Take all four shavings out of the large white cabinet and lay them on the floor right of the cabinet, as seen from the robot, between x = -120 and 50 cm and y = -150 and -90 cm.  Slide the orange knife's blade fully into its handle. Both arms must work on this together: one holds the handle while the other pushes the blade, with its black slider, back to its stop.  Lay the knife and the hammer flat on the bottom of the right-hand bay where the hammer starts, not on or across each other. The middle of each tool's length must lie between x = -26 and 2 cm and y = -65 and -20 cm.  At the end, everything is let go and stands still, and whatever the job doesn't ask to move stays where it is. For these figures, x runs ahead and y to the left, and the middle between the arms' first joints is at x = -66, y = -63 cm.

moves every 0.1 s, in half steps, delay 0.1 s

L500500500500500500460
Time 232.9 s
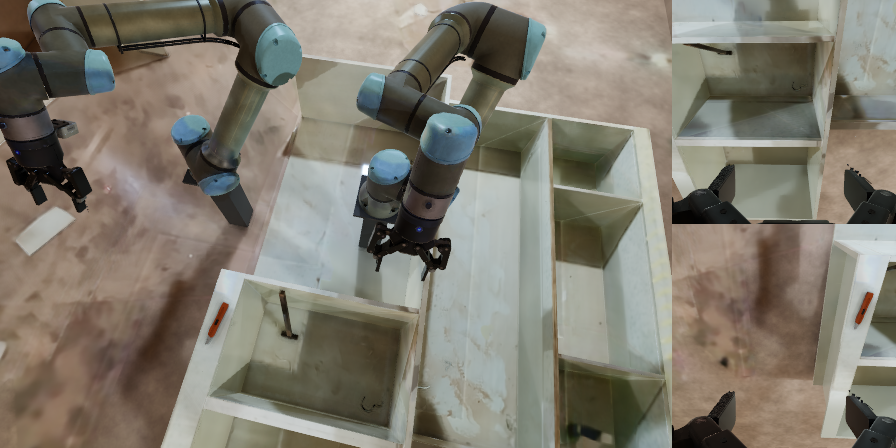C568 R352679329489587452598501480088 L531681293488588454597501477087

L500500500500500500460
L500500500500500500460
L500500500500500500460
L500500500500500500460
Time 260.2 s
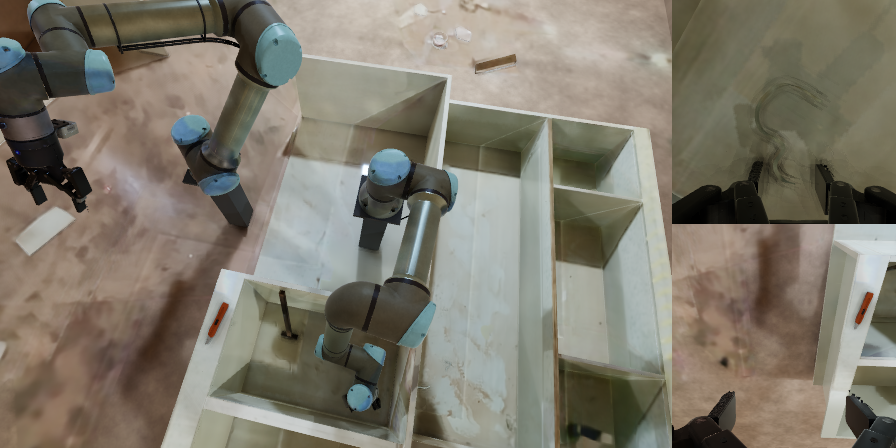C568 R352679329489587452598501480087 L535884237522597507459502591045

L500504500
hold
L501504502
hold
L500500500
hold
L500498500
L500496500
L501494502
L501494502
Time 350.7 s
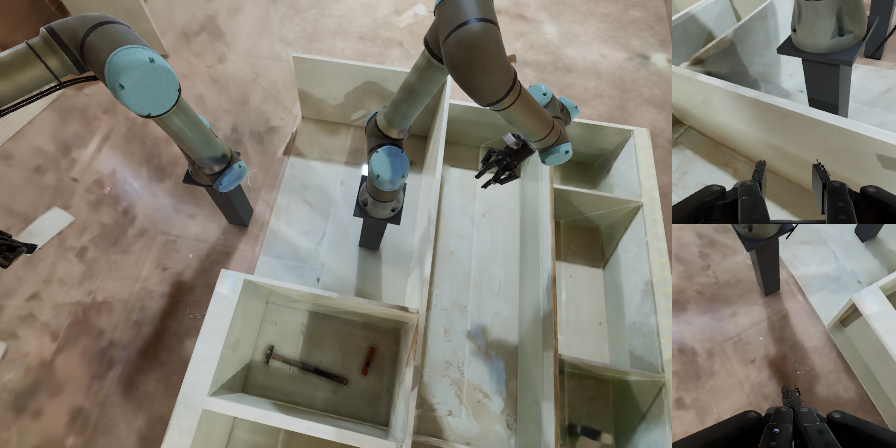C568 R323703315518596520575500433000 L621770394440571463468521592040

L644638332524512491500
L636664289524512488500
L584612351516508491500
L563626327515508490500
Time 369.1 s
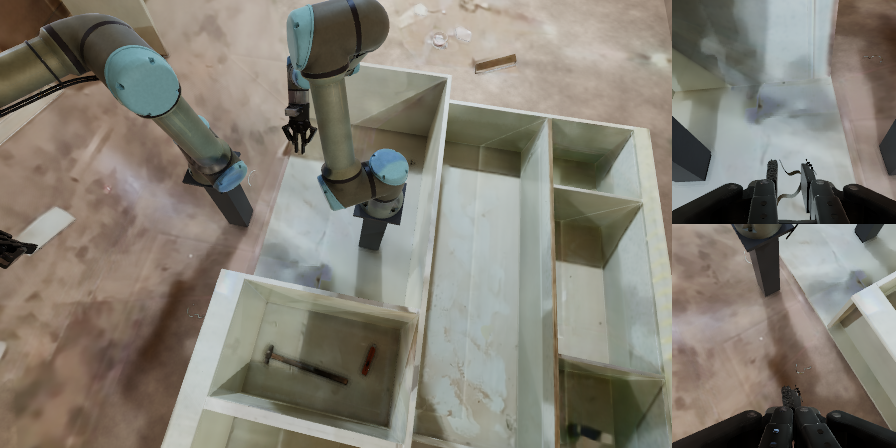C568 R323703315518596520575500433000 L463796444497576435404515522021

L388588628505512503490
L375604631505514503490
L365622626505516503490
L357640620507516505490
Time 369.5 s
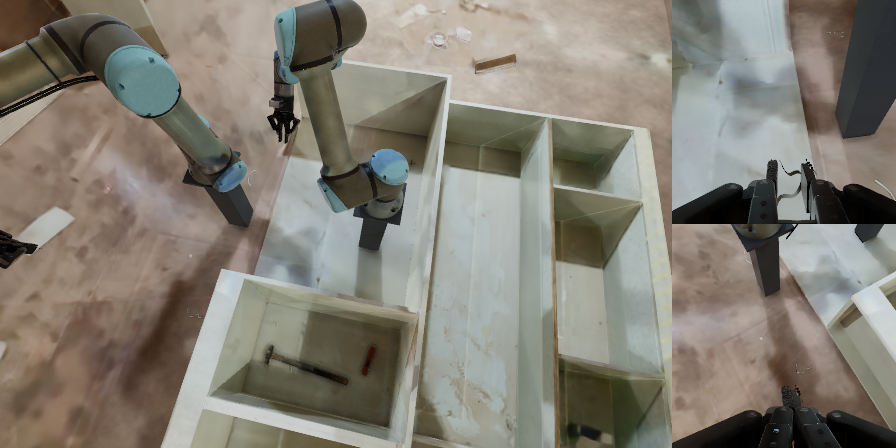C568 R323703315518596520575500433000 L442812467491578438405513530021

L354654606505516506490
L356664592504516507490
L360670570502516509490
L369674550501514507490
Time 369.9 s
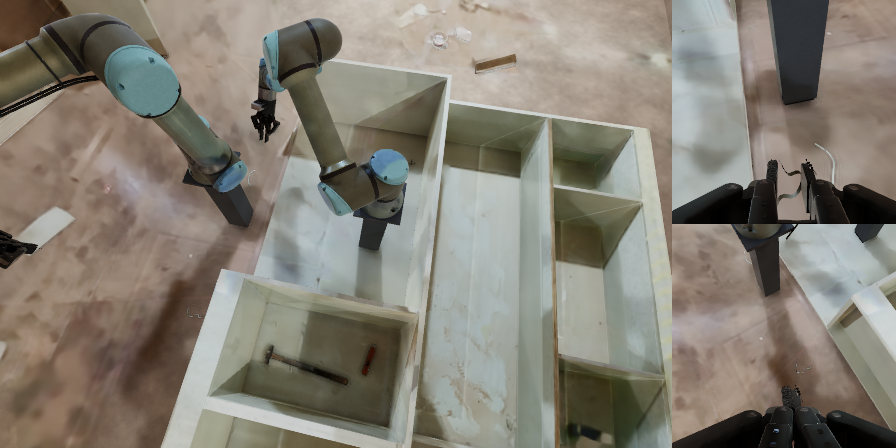C568 R323703315518596520575500433000 L416839486481579442409508540021

L379672531501514507490
L394666513500514506490
L408654499499512508490
L423638486498510507490
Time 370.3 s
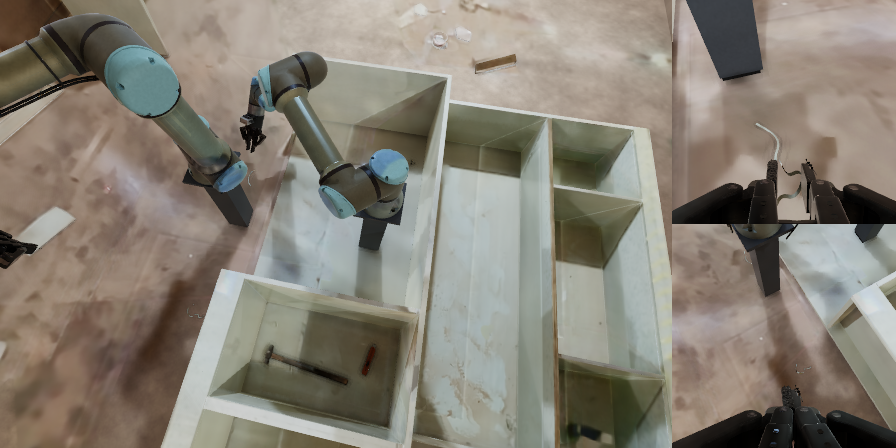C568 R323703315518596520575500433000 L395870492473578444412503548021

L438620479498508507490
L452596477498508504490
L468572480
L481544487
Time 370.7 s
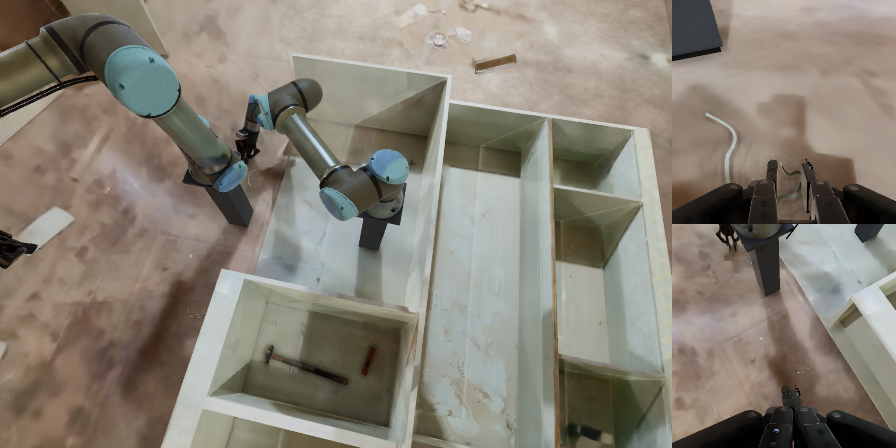C568 R323703315518596520575500433000 L384890489467577445415501552021

L492520494
L497506497
hold
hold
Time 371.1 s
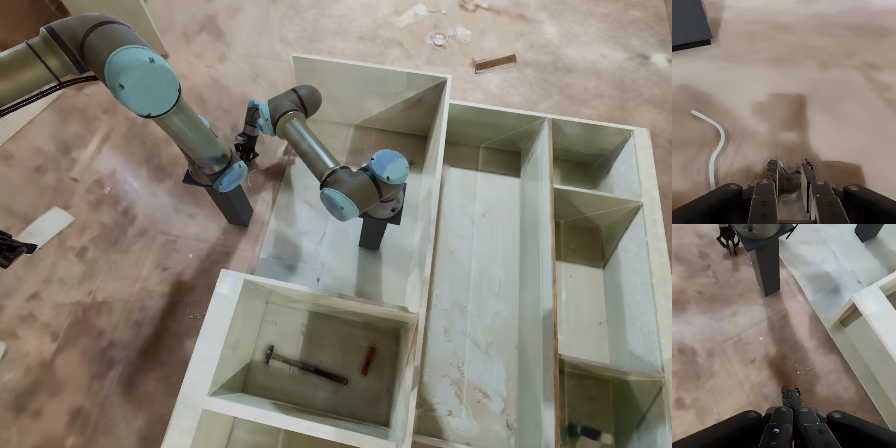C568 R323703315518596520575500433000 L382894488467577445415501553021

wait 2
L500500500501500502526
L500500500501500502526
L500500500500500500526
L498496504500500500515
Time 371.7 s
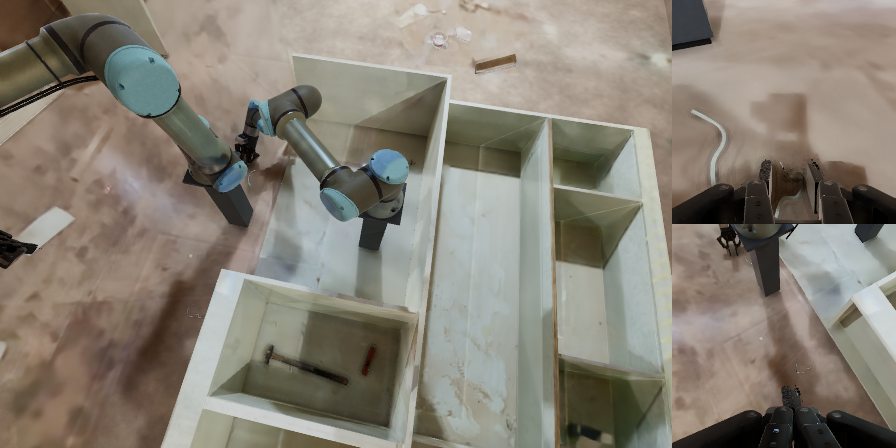C568 R323703315518596520575500433000 L382895487466577445415500553037

L500496503
hold
hold
L498498504
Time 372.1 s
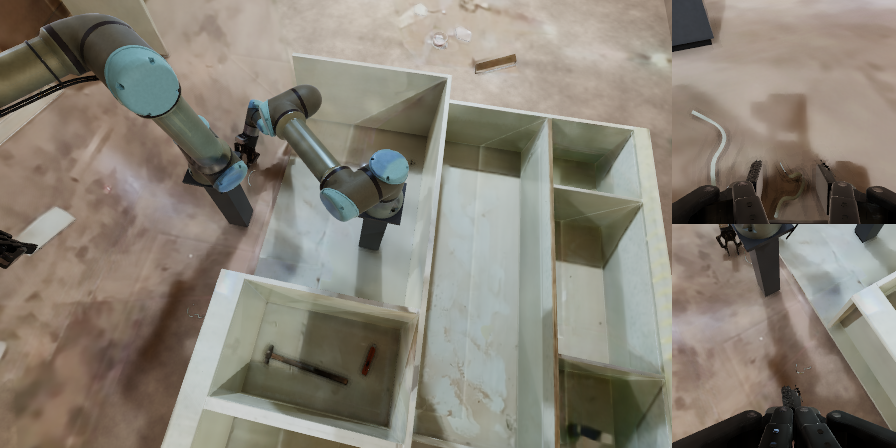C568 R323703315518596520575500433000 L382894487466577445415500553047

hold
hold
hold
hold
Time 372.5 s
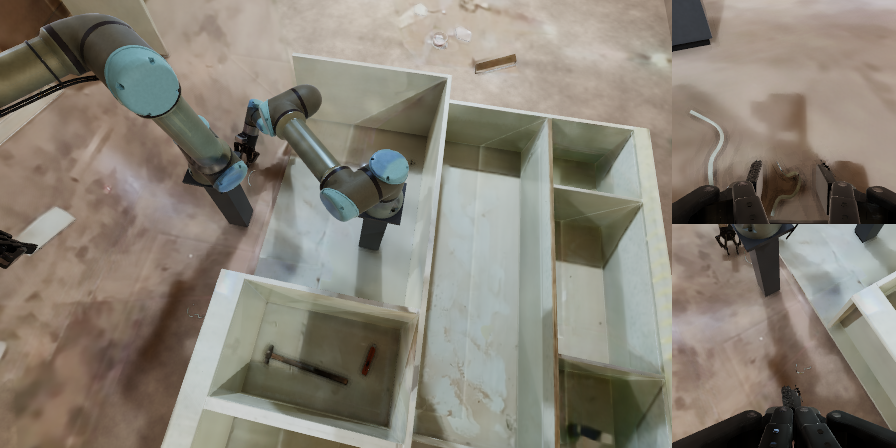C568 R323703315518596520575500433000 L382894488466577446415500553047

L507490502
L513478503
L529456512506500498500
L541444523510500497500
L564430535518500493500
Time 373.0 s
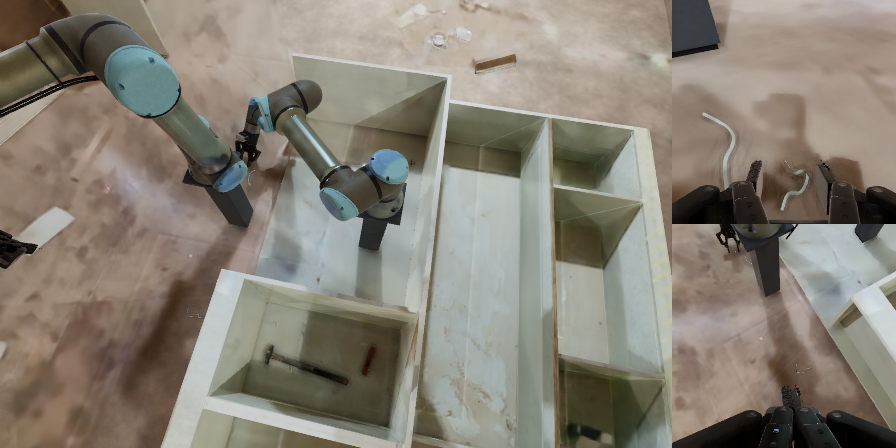C568 R323703315518596520575500433000 L385890488467578447415500553047

L577426539522500492500
L589424538527500488500
L593426537527502488500
L598428530525502487505
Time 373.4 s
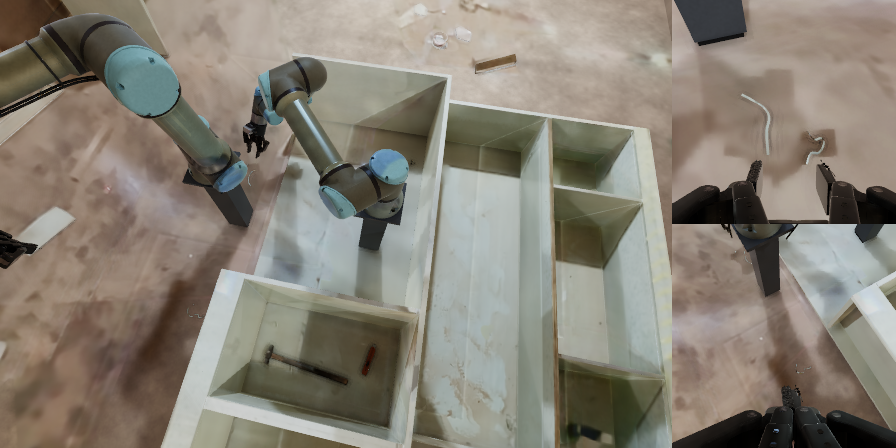C568 R323703315518596520575500433000 L400877495472586458415498553047

L600428529527504488505
L599428521527502485507
L599428519527504485500
L600428513527504485505
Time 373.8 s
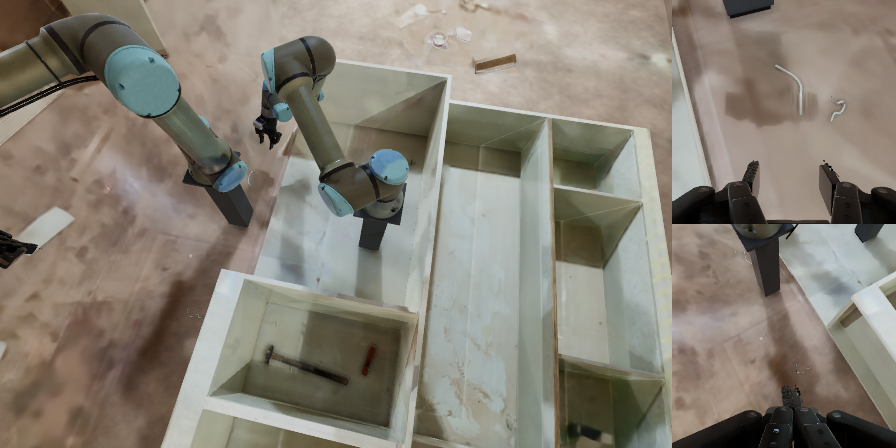C568 R323703315518596520575500433000 L418864499479594473416497554053

L601428509525506487500
L600428505525506487505
L601428502524506485500
L601426496524506485505
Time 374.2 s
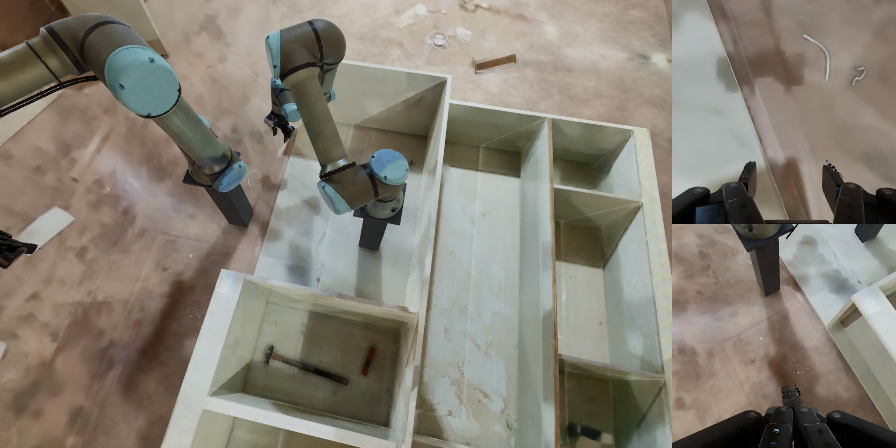C568 R323703315518596520575500433000 L436852500487599489417496556058

L600426492524506485500
L599426487524508485500
L598426483524508485500
L597426479522508486500
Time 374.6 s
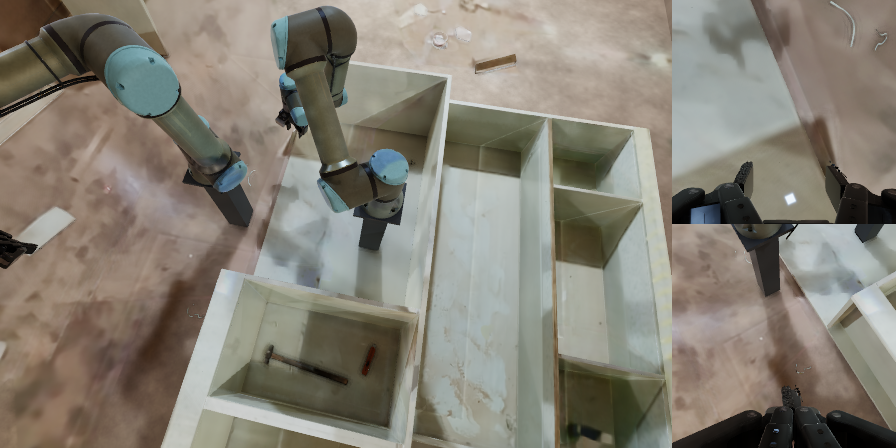C568 R323703315518596520575500433000 L455839498497600504419495558062

L596426477522508486500
L595426473521508485500
L594424468521510485500
L584432469518510487500
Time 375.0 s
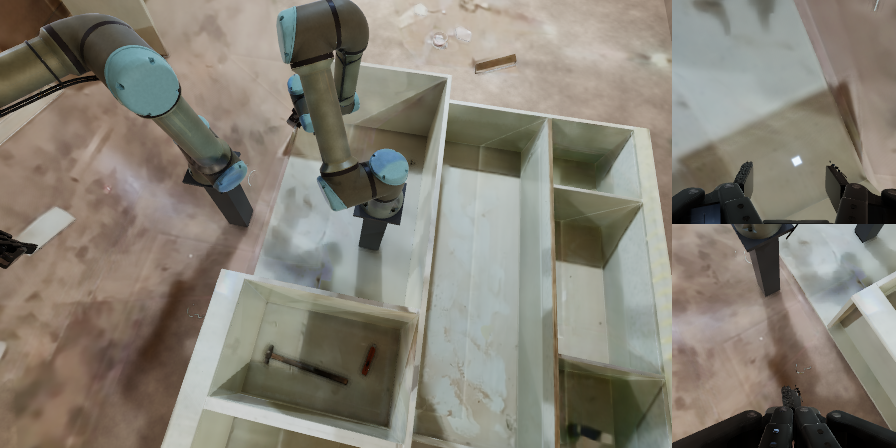C568 R323703315518596520575500433000 L472825493507598517421495562062

L571442472517508489500
L540466485510504494500
L516484494
hold
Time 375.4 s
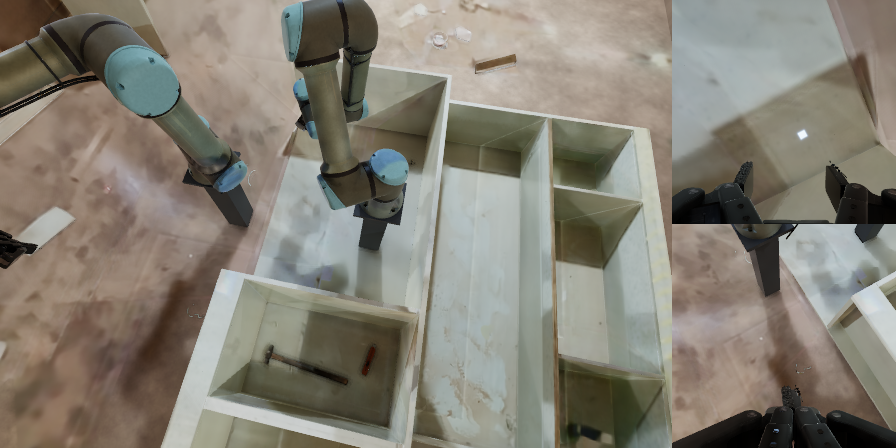C568 R323703315518596520575500433000 L483816488514596525424494564062

hold
hold
L512508511500504500500
L546528540502512496500
L601560574505524491500
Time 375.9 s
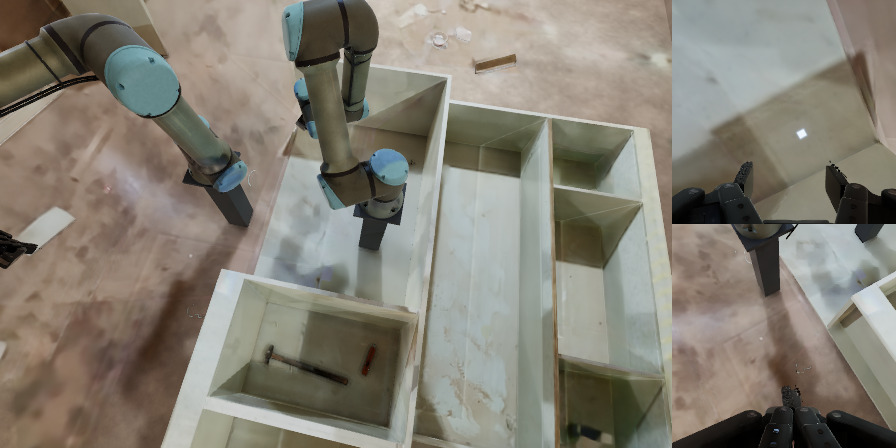C568 R323703315518596520575500433000 L485817490514596526425493565062

L662592597508536485500
L716620596510546481500
L759640575508554478500
L677596537506536485500
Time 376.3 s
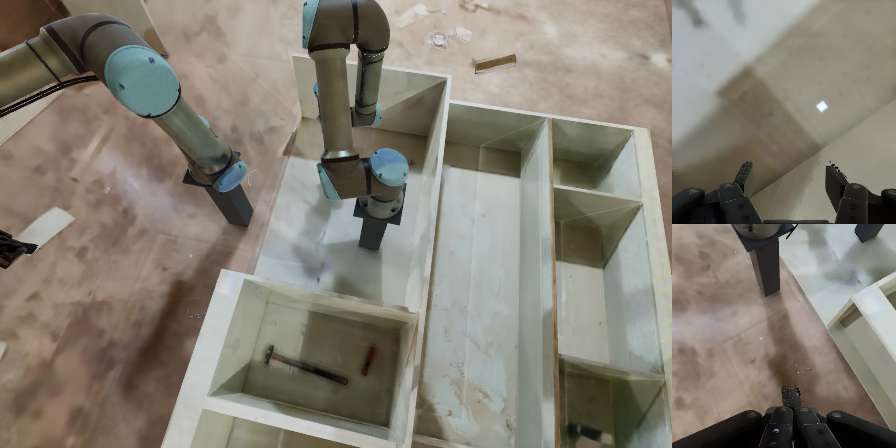C568 R323703315518596520575500433000 L514834506529592526441496581062

L688602507503538485500
L707616476503542482500
L687606474501540483500
L665598445500536484500
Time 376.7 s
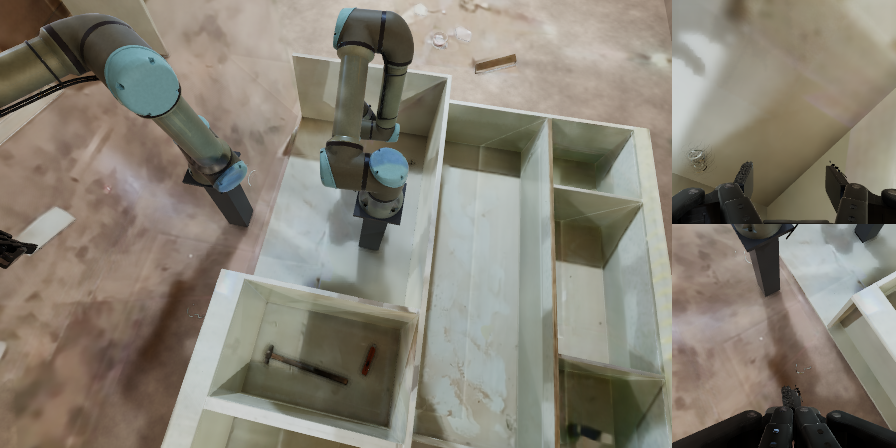C568 R323703315518596520575500433000 L552854507545588518464499593062

L659598422500538484500
L693624388499546480500
L636592394498536486500
L579558426498522491500
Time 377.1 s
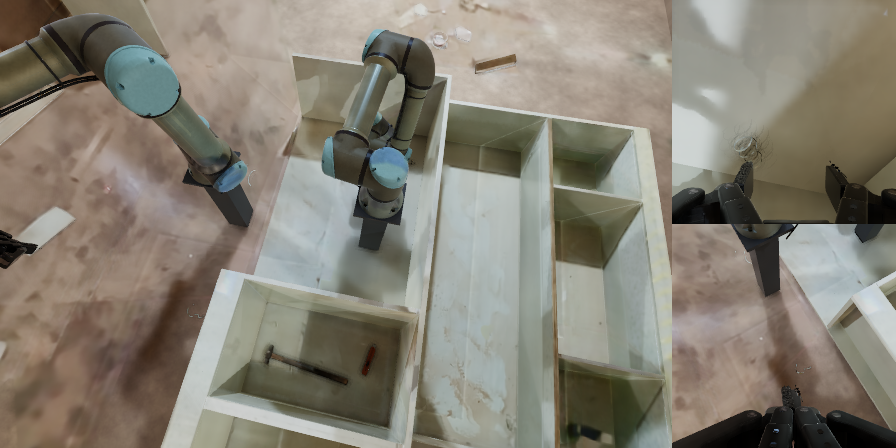C568 R323703315518596520575500433000 L581872493556582506488501599062

L533526465499510496500
L508508491
hold
hold
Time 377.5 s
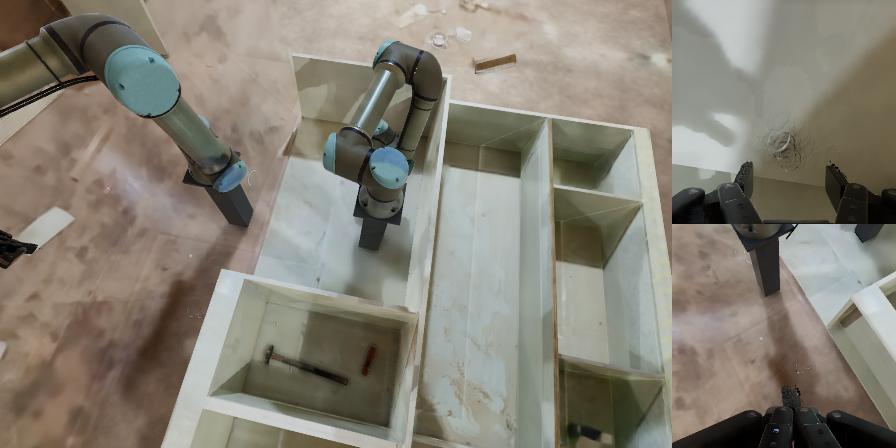C568 R323703315518596520575500433000 L589877487559581502495502600062

hold
L506516498
L520542496
L527554495
L517536496
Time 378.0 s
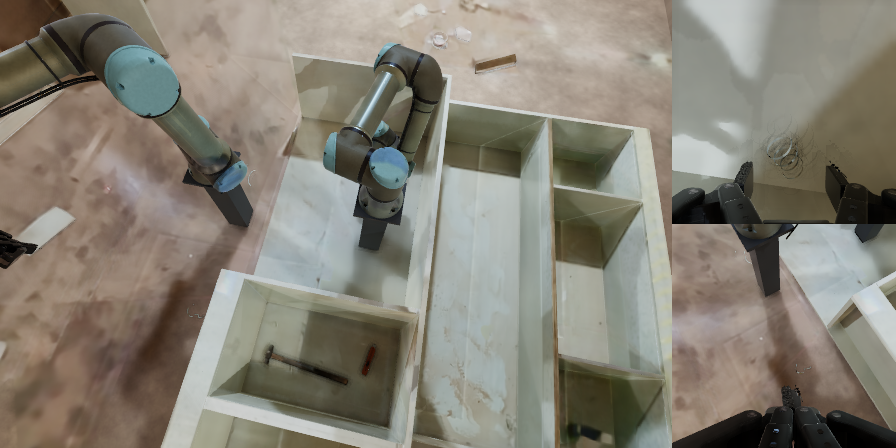C568 R323703315518596520575500433000 L591881486559580502495502600062

L504510499
hold
hold
hold
L500500500500500500460
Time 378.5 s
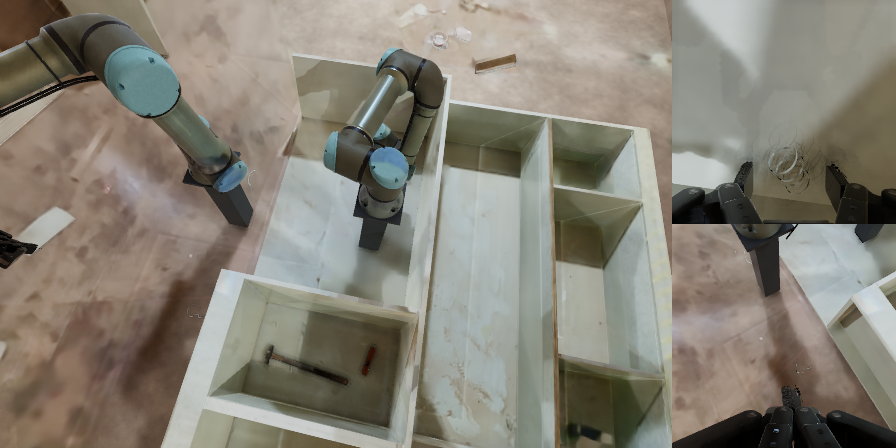C568 R323703315518596520575500433000 L592884486559581502495502600062

L500500500500500500460
L501500502500500500460
L501500502500500500460
L500500500500500500471
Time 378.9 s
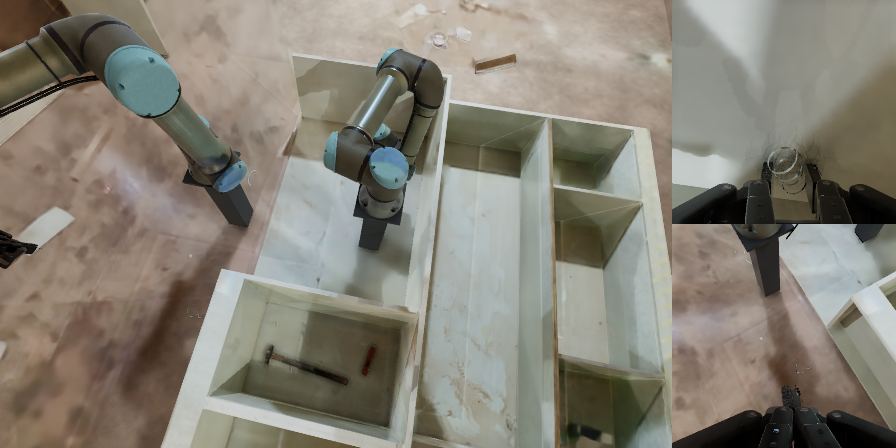C568 R323703315518596520575500433000 L592884486559581502495502600024

L500500500500500500481
L500500500500500500483
L500500500500500500483
L500500500500500500483
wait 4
L497486503
L495472504
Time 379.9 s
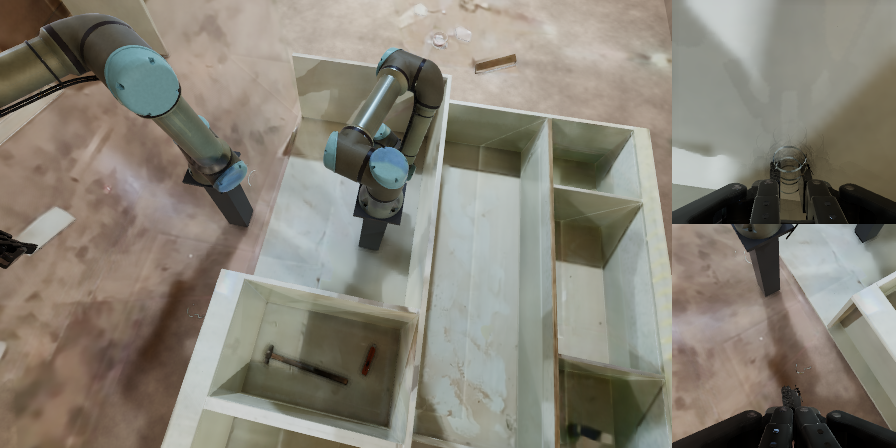C568 R323703315518596520575500433000 L592884486559581502495502600017

L485444510498498504490
L479428515497498505490
L455410527491494511490
L440406535487492513490
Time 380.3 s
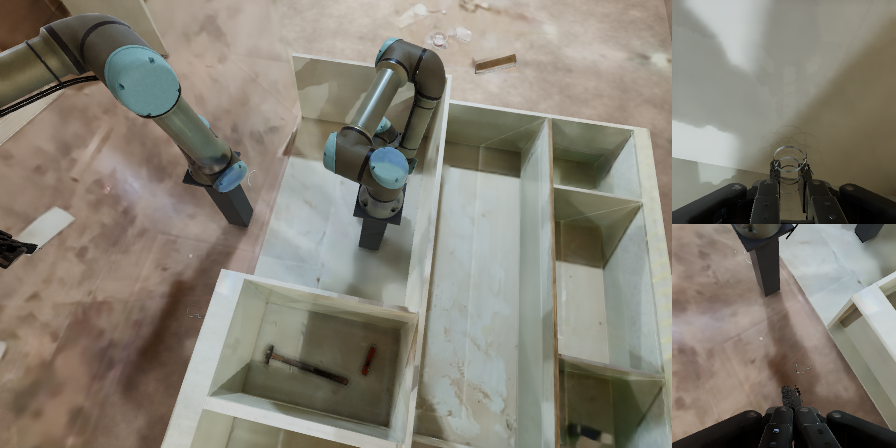C568 R323703315518596520575500433000 L589874488557582501494503600017

L435420534486490517490
L441438529487492516490
L465470514492496509490
L484486506
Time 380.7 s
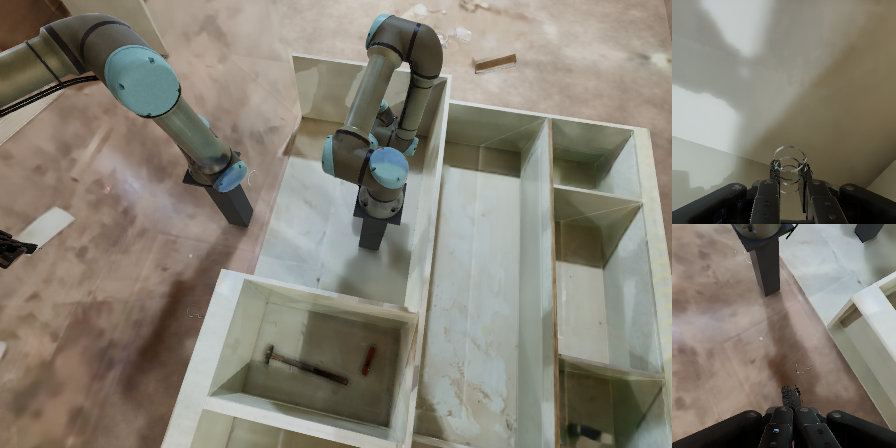C568 R323703315518596520575500433000 L579860494549587497488511599017

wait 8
L491500508498496501490
L466500528496486501490
L427498559493470498490
L385494586492454496490
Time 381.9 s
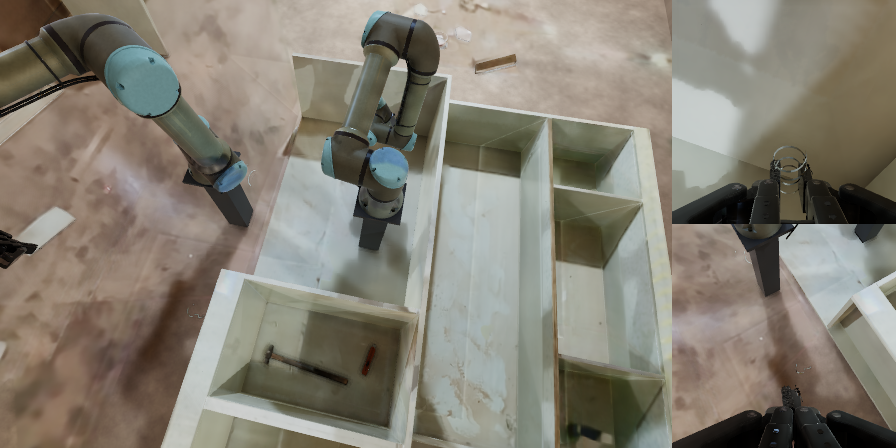C568 R323703315518596520575500433000 L574860496549587497483513598017

L343490603488440495490
L303486608485432494490
L267478602484426493490
L239472584484422490490
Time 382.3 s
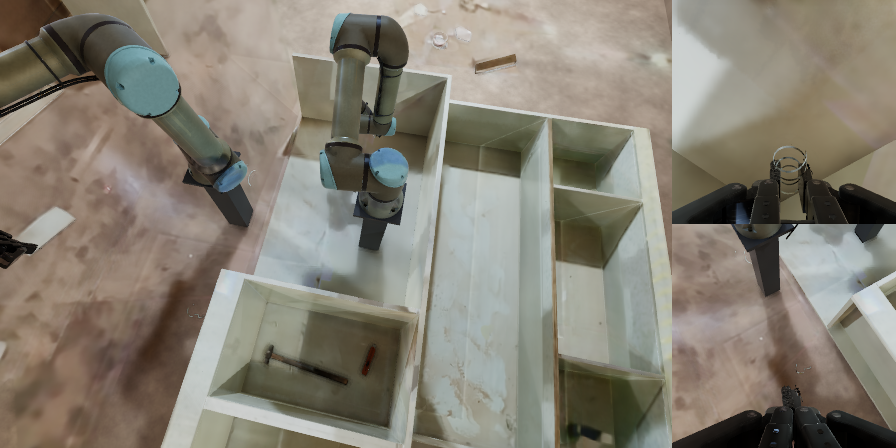C568 R323703315518596520575500433000 L545859513550586508449522583017

L219466561485420489490
L212462533485422489490
L220458505488426489490
L245458482490434488490
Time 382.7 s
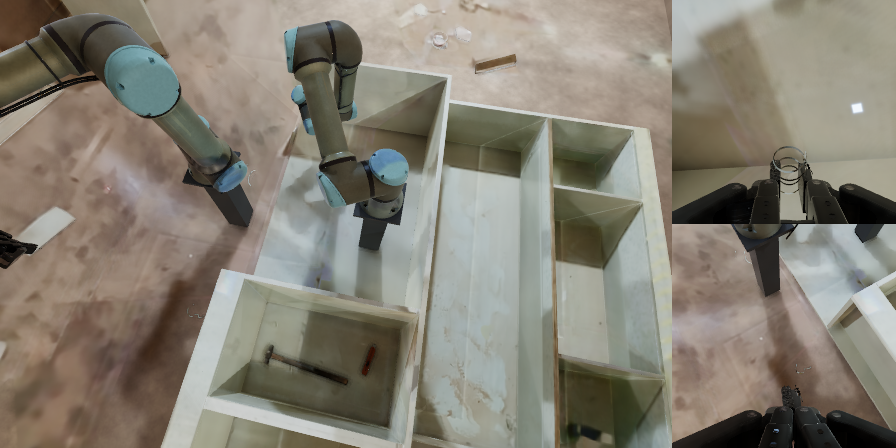C568 R323703315518596520575500433000 L495853523548584524418533548017

L281462469491444489490
L331468467494458492490
L394478477496472495490
L451488489500488497490
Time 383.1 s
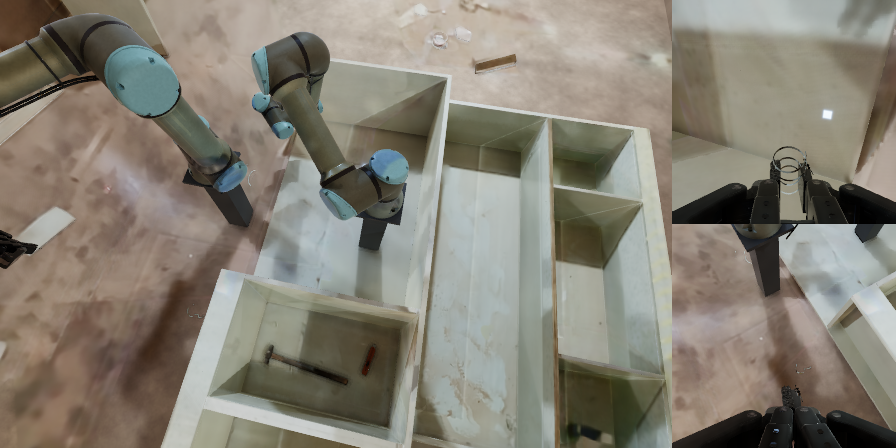C568 R323703315518596520575500433000 L459848518544583535410540517017

L486494499
L497496503
L497496503
L497496503
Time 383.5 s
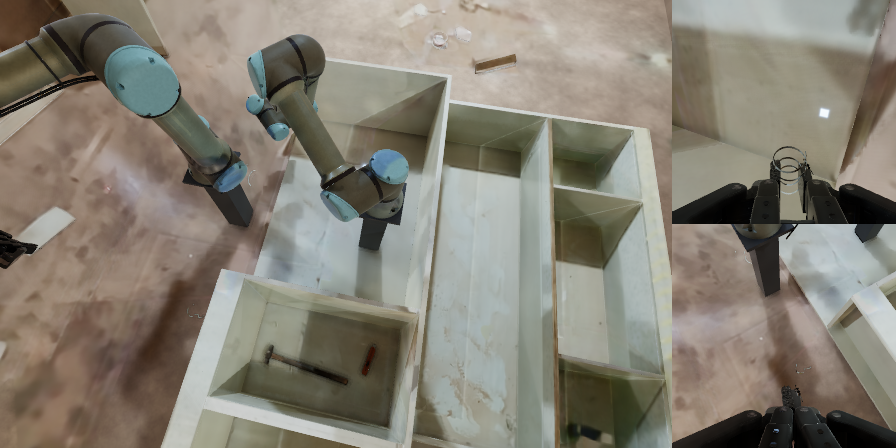C568 R323703315518596520575500433000 L455847517543583536410541514017

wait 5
L488512505501498504490
L453542519506496510490
L405586533511494519490
L365626538515492527490
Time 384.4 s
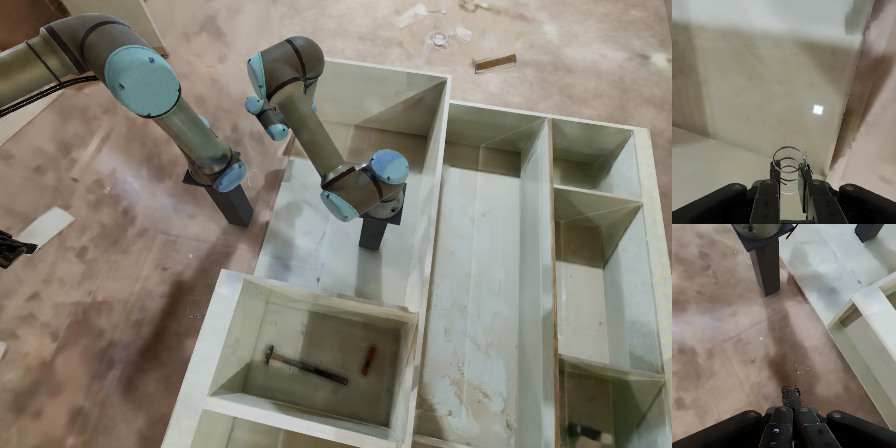C568 R323703315518596520575500433000 L450850519539583539408537514017

L344650532517488533490
L338660518520486536490
L347658498518486534490
L368642483516486531490
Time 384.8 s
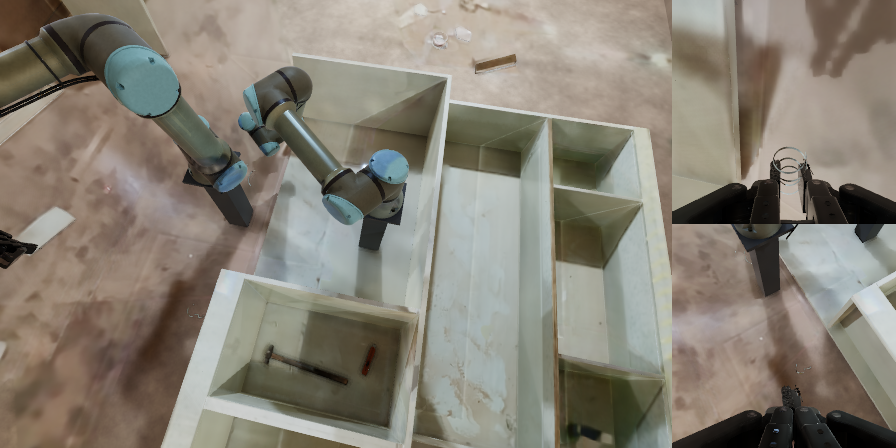C568 R323703315518596520575500433000 L422876525519584551402516510017

L403612474512488527490
L442574478507492518490
L476536487502496509490
L495512494
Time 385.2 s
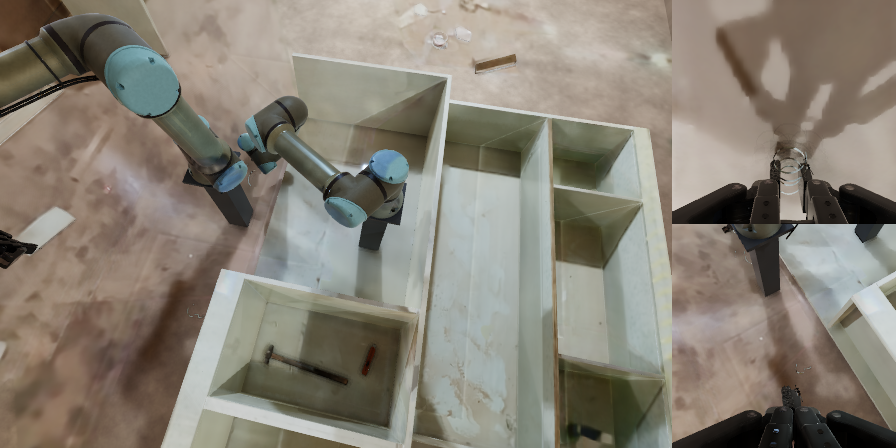C568 R323703315518596520575500433000 L405893522502582557400500504017

L502506496
L505506496
L503504497
L503504497
L503504497
L502504499
hold
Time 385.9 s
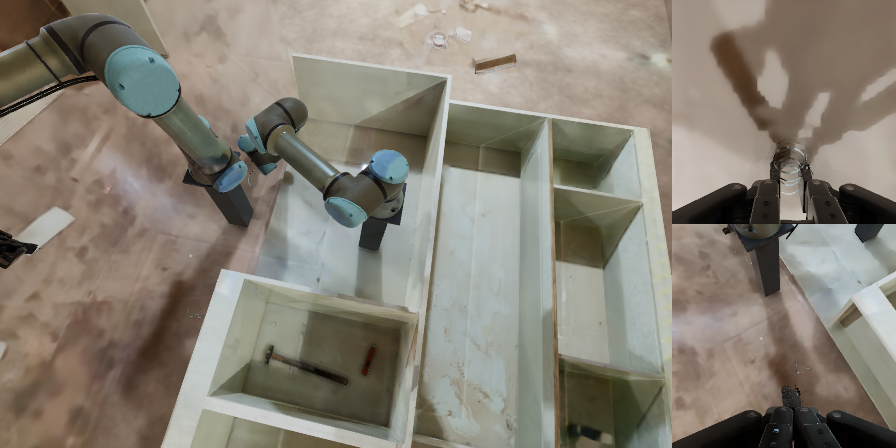C568 R323703315518596520575500433000 L405894521502582557400500503017

hold
hold
hold
L501500502500500500526
L501500502500500500526
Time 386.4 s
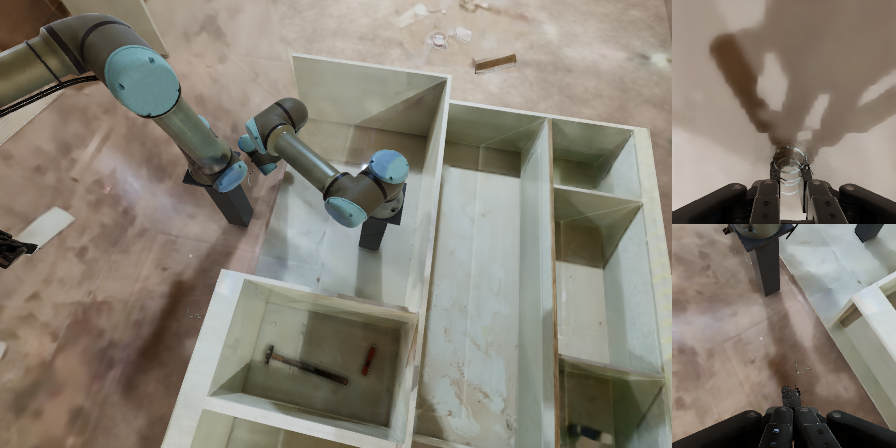C568 R323703315518596520575500433000 L405894521502582557400500503017

L501500502500500500526
L500500500500502500517
L500500500500502500505
hold
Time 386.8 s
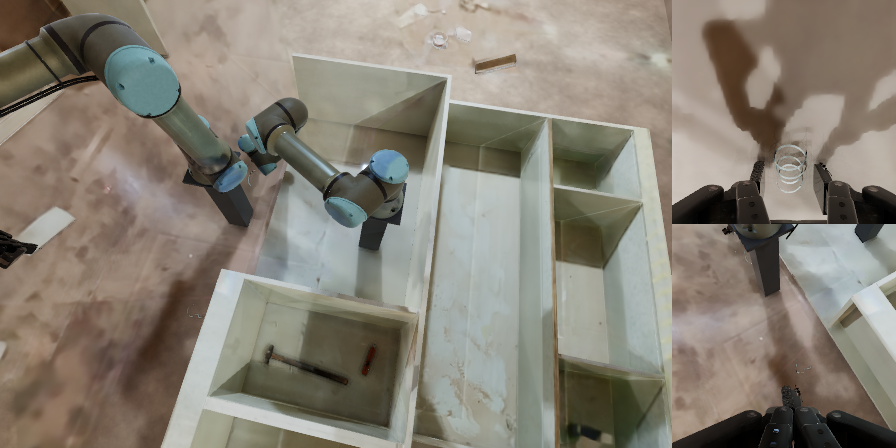C568 R323703315518596520575500433000 L405894522502582557400500504043

hold
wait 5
L500488497
L500476494
L499448490
